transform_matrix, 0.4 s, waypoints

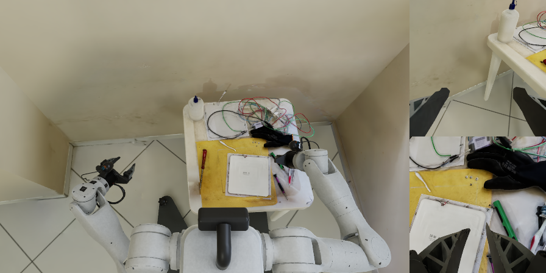R 406 -286 130, 39 30 -87, 17 -95 -26, 26. L 361 397 186, 75 -32 -57, -38 -92 1, 82. Camera -14 34 1295, 41 1 -91, 1 -100 -1
right matrix: 0.904 0.172 0.392 0.406 0.049 -0.951 0.304 -0.286 0.425 -0.255 -0.869 0.130; gripper: 0.026
left matrix: 0.533 -0.384 0.754 0.361 -0.209 -0.923 -0.322 0.397 0.820 0.014 -0.572 0.186; gripper: 0.082

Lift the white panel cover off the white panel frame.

right matrix: 0.995 -0.035 0.092 0.436 -0.040 -0.998 0.056 -0.185 0.090 -0.059 -0.994 0.061; gripper: 0.024
